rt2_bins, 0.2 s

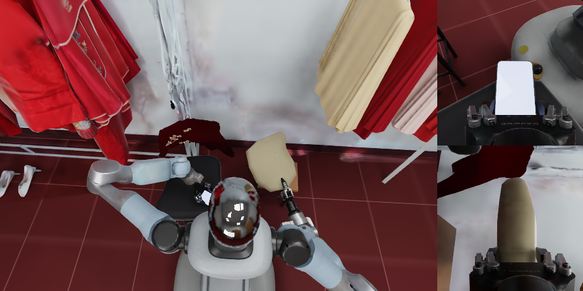R 384 -268 552, 93 35 6, -5 -2 100, 60. L 285 108 475, -22 -45 -86, -90 44 0, 70. Camera -156 29 1817, 50 3 -86, 6 -100 0

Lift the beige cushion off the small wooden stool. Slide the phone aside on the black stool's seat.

0 129 135 140 127 126 138 208 129 128 124 128 128 128 185
